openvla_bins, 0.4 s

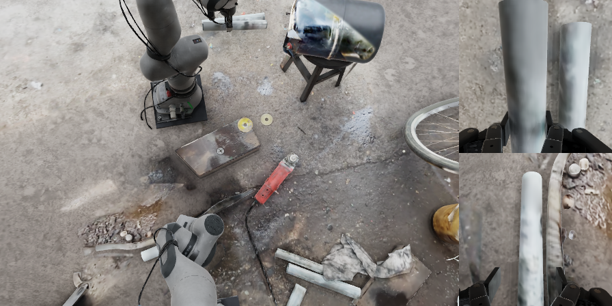R -185 352 1318, -40 36 84, -37 -91 21, 71. L -6 -613 1561, 1 24 97, -13 -96 23, 43. Camera 1465, 0 -23 -97

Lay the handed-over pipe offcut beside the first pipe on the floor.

128 128 128 128 128 128 204 129 128 128 127 129 129 8
